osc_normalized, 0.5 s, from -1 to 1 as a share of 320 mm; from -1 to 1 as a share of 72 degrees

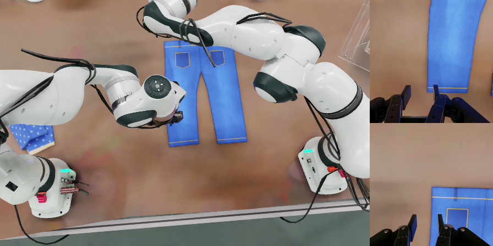R 527 58 130, -1 4 -100, 3 -100 -4, 38. L 150 73 128, 0 1 -100, 3 -100 -1, 39. Camera -153 14 1202, 27 -2 -96, -8 -100 -1

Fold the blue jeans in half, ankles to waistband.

[-0.001, 0.001, 0.000, 0.001, 0.004, -0.003, 0.09, 0.001, -0.001, 0.000, 0.000, 0.003, -0.003, 0.09]
